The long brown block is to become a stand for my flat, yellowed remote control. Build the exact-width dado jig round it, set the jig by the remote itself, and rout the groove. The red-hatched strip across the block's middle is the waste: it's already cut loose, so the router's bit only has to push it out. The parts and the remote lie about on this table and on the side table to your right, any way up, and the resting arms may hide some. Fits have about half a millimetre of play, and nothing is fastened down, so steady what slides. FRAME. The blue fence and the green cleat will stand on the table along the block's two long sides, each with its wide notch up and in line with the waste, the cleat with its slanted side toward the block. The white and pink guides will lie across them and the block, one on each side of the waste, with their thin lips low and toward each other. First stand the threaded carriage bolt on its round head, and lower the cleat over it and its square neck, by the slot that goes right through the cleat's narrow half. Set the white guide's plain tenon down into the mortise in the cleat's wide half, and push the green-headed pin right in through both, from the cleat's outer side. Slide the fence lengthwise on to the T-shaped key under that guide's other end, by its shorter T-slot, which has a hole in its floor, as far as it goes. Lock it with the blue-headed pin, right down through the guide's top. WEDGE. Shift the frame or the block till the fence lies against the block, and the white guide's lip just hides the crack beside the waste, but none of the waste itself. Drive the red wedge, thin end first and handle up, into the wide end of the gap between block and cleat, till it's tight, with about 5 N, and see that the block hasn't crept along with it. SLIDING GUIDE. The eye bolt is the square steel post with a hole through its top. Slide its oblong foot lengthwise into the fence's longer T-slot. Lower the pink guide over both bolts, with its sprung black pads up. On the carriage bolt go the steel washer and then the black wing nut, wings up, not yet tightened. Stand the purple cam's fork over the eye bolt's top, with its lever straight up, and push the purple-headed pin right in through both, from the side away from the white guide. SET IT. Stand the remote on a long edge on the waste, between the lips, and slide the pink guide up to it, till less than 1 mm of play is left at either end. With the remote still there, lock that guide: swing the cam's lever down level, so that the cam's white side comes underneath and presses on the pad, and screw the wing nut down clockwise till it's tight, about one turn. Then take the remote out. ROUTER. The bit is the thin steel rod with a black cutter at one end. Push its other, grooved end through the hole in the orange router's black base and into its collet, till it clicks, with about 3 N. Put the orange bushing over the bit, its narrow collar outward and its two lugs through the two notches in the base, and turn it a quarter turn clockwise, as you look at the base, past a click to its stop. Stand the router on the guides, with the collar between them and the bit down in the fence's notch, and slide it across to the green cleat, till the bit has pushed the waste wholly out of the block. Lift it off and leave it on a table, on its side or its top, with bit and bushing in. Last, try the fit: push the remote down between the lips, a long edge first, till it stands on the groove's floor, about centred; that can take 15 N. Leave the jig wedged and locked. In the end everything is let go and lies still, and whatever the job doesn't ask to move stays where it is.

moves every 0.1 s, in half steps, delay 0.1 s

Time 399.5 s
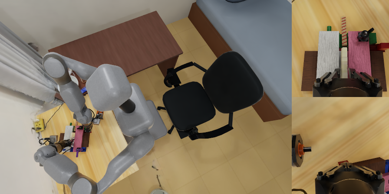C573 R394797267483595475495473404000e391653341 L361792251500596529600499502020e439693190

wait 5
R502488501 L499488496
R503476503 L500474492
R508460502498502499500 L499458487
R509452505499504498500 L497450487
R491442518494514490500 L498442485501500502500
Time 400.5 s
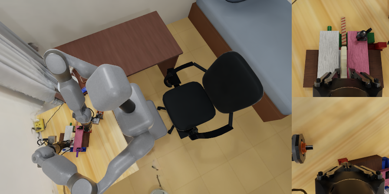C573 R394791268482595475493474404000e393650346 L362787249501596528600498502020e440691189

R469434531490526483500 L500438479500502506500
R435444546487538478500 L521436454500506516500
R415454553486544475500 L544438433499510527500
R402464560487546473500 L565452416497510532500
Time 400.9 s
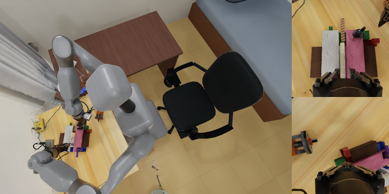C573 R386779276490596472470470409000e399650367 L363776241493596528600507500020e450686183

R399468557486544475500 L577468416497512534500
R398472559486542477500 L589482413497514532500e669538416
R398472559486540477500 L589488411497514532500e677558431
R398470561487538480500 L587486418500512531500
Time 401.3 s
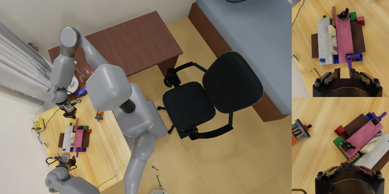C573 R365773290500593464435472429000e404659386 L379770218469591526593534490020e485689166

R396468560490534483500 L585484418498510529500
R416470549493524488500e503512513 L567482431498506520500
R431474539494516492500 L552484446501504513500
R465488521497508497500 L526490474500502506500e547524503
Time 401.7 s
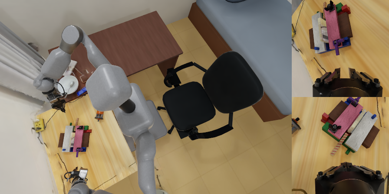C573 R349766300502591459421477443000e405663392 L393767204457586528586548484020e511696161

R486498506 L508496492e515514500
L500496506
hold
hold
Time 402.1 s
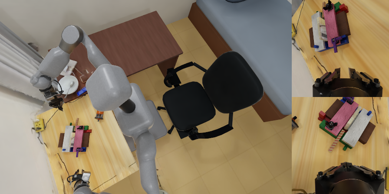C573 R347766301501591459420476445000e405663392 L394767202456586527586549485020e516699162

hold
hold
hold
hold
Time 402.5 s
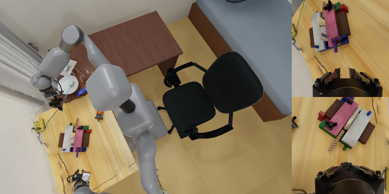C573 R347766301501591459420476445000e405663392 L394766202456586527586549485020e516699162

hold
hold
hold
hold
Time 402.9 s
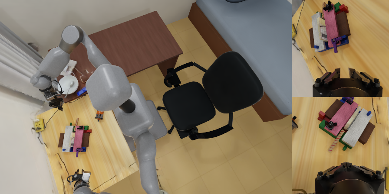C573 R347766301501591459420476445000e405663392 L394766203456586528586549485020e516699162

hold
hold
hold
hold
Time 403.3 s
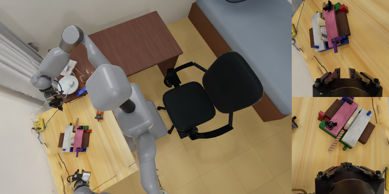C573 R347766301501591459420476445000e405663392 L394766203456586528586549485020e516699162

done
